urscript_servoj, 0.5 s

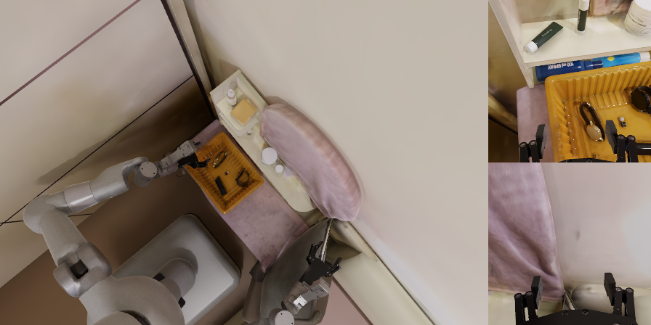R joints 10 7 4 -118 7 53 10, 565 -220 327, 95 16 -26, 16 -99 -2, 71. L joints 13 56 4 -112 -64 34 14, 458 326 138, 76 -14 -63, -13 -99 6, 68. Camera 463 77 1577, 7 8 -99, 77 -64 0
servoj([0.1812, 0.1246, 0.0672, -2.0561, 0.1292, 0.9288, 0.1688]) # right
rq_move(0) # right
servoj([0.2329, 0.9691, 0.0772, -1.9601, -1.1169, 0.5919, 0.2438]) # left
rq_move(8) # left

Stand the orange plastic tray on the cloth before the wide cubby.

servoj([0.2274, 0.9707, 0.0830, -2.0065, -1.0514, 0.6134, 0.2474]) # left
rq_move(0) # left
